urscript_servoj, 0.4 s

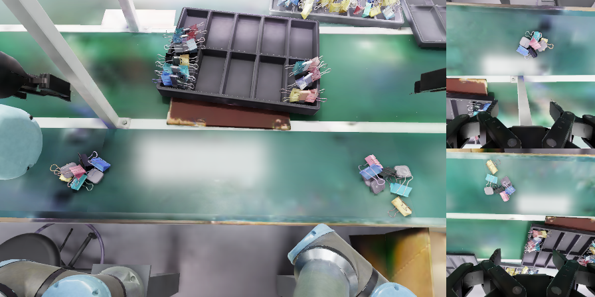R joints 45 -127 111 -96 -70 -42, 375 -359 420, 49 0 -87, -3 100 -1, 88. L joints 81 -118 117 -111 -84 -7, 406 405 338, 37 5 -93, -1 100 5, 87. Camera 81 18 777, 43 1 -90, 2 -100 0
servoj([0.7821, -2.2235, 1.9398, -1.6766, -1.2226, -0.7298]) # right
rq_move(0) # right
servoj([1.4125, -2.0514, 2.0364, -1.9348, -1.4683, -0.1264]) # left
rq_move(1) # left

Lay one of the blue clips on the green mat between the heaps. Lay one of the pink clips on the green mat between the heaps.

servoj([1.7065, -1.7014, 2.2499, -2.2608, -1.5891, 0.1458]) # left
